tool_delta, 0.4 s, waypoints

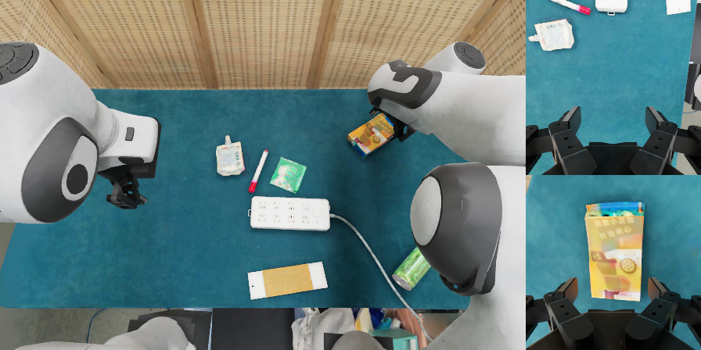R 349 756 460, -13 98 12, 54 17 -82, 79. L -237 542 206, 3 100 2, 0 2 -100, 72. Camera 854, 0 93 37, 100 0 0

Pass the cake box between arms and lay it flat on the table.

R520506533497505497505 L500500500500500500501
